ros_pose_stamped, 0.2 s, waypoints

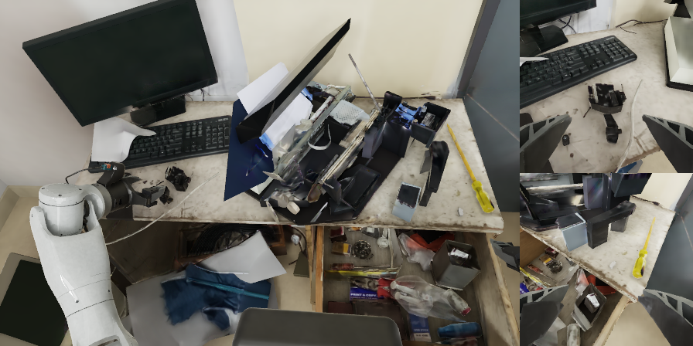R 383 -370 123, 67 38 -64, 52 -85 5, 79. L 496 440 112, 71 -25 -66, -32 -95 0, 78. Camera -2 -9 863, 57 18 -80, 11 -98 -14
right_pose: {position: {x: 0.3827, y: -0.3701, z: 0.1230}, orientation: {x: -0.870, y: -0.256, z: -0.411, w: 0.095}}
right_gripper: {position: 0.0788}
left_pose: {position: {x: 0.4955, y: 0.4399, z: 0.1118}, orientation: {x: 0.898, y: -0.149, z: 0.409, w: 0.069}}
left_gripper: {position: 0.0776}

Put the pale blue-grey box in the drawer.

right_pose: {position: {x: 0.4229, y: -0.3190, z: 0.1287}, orientation: {x: -0.856, y: -0.362, z: -0.350, w: 0.112}}
left_pose: {position: {x: 0.4955, y: 0.4399, z: 0.1118}, orientation: {x: 0.897, y: -0.150, z: 0.410, w: 0.069}}
left_gripper: {position: 0.0788}
